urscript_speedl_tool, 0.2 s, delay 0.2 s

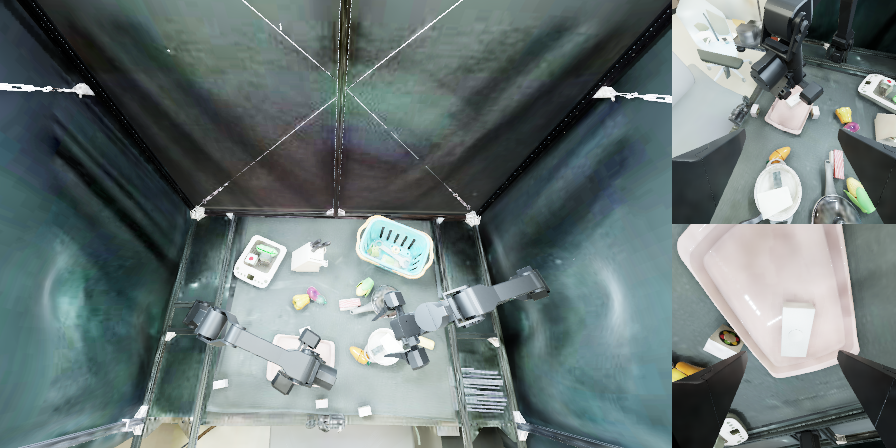R -112 1049 35, -18 98 13, -52 2 -85, 85. L 139 816 76, -74 63 -23, -30 0 95, 86. Camera 1127, 2 90 45, 100 -2 0

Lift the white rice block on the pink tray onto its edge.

speedl(in_tool([0.004, 0.005, -0.001, -0.01, 0.03, 0.01]), a=5) # right
rq_move(4) # right
speedl(in_tool([0.000, 0.000, 0.000, 0.00, 0.00, 0.00]), a=5) # left
rq_move(0) # left
